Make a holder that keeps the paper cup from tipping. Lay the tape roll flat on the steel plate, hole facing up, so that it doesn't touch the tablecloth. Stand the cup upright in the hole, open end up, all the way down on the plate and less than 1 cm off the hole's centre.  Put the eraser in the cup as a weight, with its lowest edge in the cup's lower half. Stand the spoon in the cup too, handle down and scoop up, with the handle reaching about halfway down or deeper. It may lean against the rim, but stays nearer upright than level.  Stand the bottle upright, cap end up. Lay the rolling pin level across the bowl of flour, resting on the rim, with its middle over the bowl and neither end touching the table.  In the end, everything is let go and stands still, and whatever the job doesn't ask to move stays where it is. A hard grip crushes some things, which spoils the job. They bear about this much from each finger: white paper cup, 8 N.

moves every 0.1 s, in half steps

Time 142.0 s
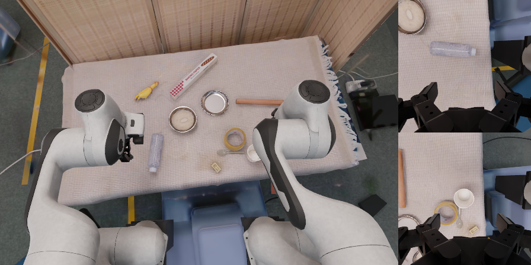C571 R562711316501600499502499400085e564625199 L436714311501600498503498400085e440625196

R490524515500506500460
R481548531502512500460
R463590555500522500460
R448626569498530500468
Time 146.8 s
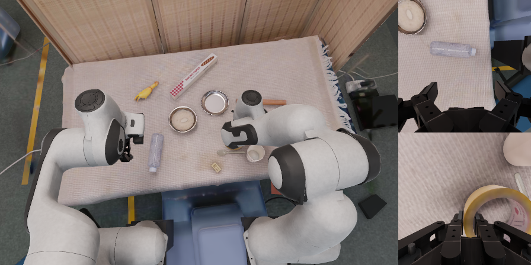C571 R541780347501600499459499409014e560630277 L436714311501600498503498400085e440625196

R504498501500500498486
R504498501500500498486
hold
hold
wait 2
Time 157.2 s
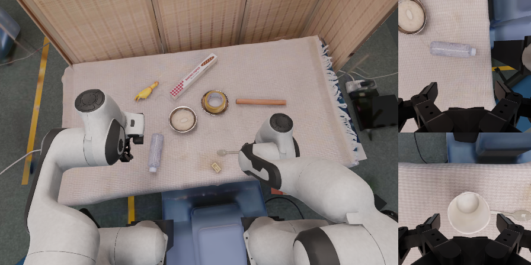C571 R557761317500600498401500489085e565618235 L436714311501600498503498400085e440625196

hold
hold
hold
hold
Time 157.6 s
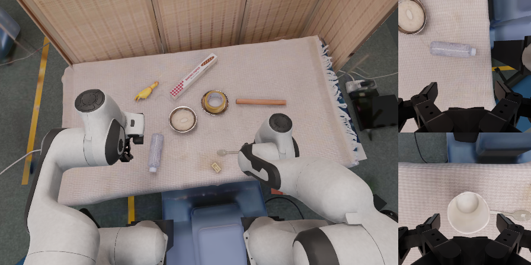C571 R557761317500600499401500489085e565618235 L436714311501600498503498400085e440625196

hold
R500516502
R499532504
R499546504
R497558504
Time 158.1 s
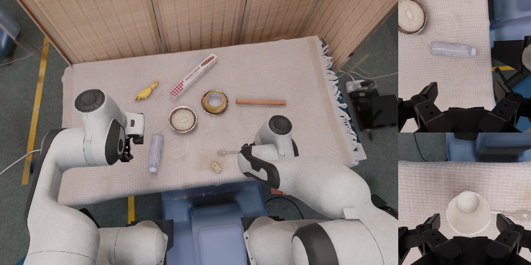C571 R557764317500600500401500489085e564618238 L436714311501600498503498400085e440625196

R497562504
R497564506
R499556506
R499550506
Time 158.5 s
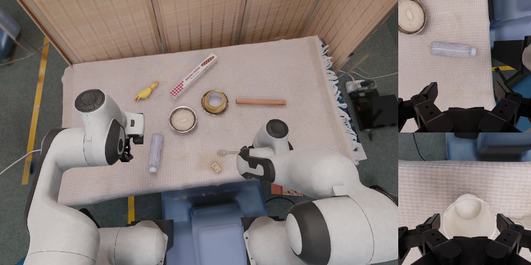C571 R557771317500600500401500488085e563619246 L436714311501600498503498400085e440625196

R497534504
R498520500
R498512502
R497508506
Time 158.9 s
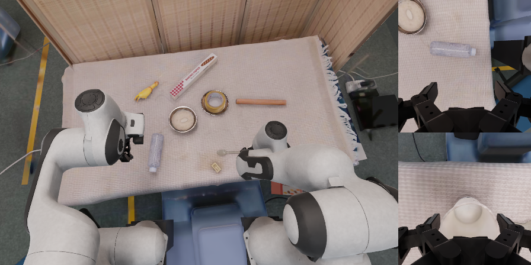C571 R557773316501600499401500488085e563619250 L436714311501600498503498400085e440625196

R497508506
R497508506
R497508506
R497508504
R497506504
R497506506
R497504506
R497504506
R497504506
R497504506
R497504506
